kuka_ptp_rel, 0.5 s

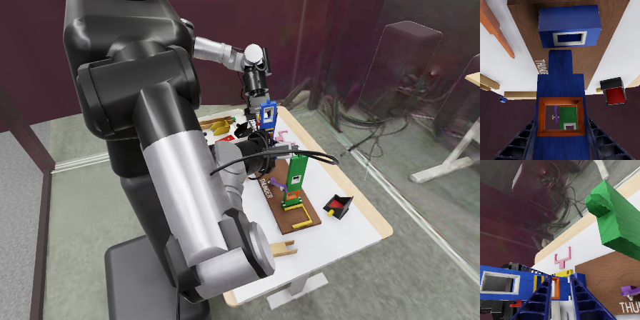R joints -12 -58 66 -135 43 49 48, 324 -80 232, 84 38 -39, -7 -64 -77, 21. L joints -38 41 -36 -70 100 69 -1, 365 77 145, -8 -70 -71, 99 -13 1, 52. Camera -19 -605 821, 26 64 -72, 92 -38 0

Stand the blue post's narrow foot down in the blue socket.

R: GRIP(20.6)
L: PTP_REL {A1 -1.58, A2 -0.67, A3 0.53, A4 4.90, A5 1.22, A6 1.52, A7 1.45}
L: GRIP(11.7)
